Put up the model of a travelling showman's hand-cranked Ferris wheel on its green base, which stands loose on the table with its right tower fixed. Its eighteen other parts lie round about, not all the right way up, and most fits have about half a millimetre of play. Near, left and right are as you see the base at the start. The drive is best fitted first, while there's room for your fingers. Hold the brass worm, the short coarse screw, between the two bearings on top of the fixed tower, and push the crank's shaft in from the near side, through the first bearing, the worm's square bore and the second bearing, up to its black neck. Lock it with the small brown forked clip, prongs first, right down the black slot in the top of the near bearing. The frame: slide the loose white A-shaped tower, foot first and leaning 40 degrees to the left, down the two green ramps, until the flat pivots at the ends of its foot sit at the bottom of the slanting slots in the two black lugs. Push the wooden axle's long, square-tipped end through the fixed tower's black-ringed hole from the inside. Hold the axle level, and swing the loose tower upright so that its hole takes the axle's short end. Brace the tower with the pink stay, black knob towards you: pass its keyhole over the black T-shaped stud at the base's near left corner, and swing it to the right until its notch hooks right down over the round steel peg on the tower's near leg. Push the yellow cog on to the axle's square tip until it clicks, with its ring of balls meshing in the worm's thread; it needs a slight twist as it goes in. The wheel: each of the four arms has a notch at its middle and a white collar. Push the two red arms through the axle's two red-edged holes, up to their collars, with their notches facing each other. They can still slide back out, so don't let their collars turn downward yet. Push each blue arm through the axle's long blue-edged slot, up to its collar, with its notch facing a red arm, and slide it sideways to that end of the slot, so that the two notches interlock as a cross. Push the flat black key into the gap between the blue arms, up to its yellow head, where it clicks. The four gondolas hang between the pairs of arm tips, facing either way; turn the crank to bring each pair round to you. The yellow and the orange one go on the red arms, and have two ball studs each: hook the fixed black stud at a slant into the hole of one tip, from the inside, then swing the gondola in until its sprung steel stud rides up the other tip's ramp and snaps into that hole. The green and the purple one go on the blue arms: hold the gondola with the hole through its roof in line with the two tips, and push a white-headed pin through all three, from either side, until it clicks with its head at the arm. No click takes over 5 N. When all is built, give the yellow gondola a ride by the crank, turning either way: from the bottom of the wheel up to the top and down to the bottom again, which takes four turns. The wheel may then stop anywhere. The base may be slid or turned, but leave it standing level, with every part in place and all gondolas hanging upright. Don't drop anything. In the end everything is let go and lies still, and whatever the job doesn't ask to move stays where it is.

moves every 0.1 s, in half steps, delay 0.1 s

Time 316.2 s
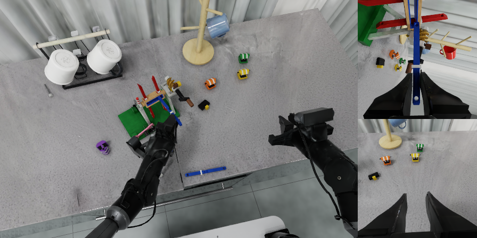C567 R573648314482557580598501521027 L495656316533513594485403518009

hold
hold
hold
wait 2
L496492502493500495491
L492486503483500488491
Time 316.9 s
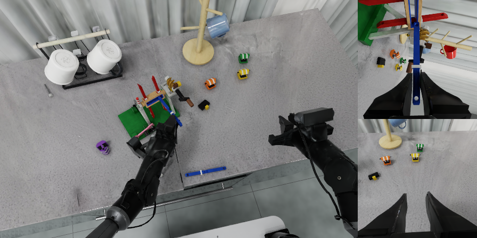C567 R573648314482557580598501521027 L495656316533513594486403519009

L488482505476500482491
L487478509472500479491
L489484509478498484491
L494492505487498489491
L496498502493498495491
